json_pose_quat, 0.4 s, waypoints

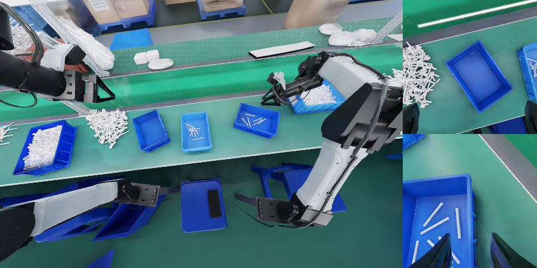R 470 -252 97, 5 69 -72, 95 -27 -18, 38. L 274 347 310, 46 -3 -89, -2 -100 3, 97. Camera 57 -7 562, 41 9 -91, 10 -99 -5
{"right": {"position": [0.470, -0.252, 0.097], "rotation": [0.288, -0.760, -0.532, -0.238], "gripper": 0.038}, "left": {"position": [0.274, 0.347, 0.310], "rotation": [0.015, 0.971, -0.007, 0.237], "gripper": 0.097}}

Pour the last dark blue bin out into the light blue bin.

{"right": {"position": [0.469, -0.250, 0.056], "rotation": [0.274, -0.758, -0.538, -0.247]}, "left": {"rotation": [0.013, 0.971, -0.007, 0.237], "gripper": 0.098}}
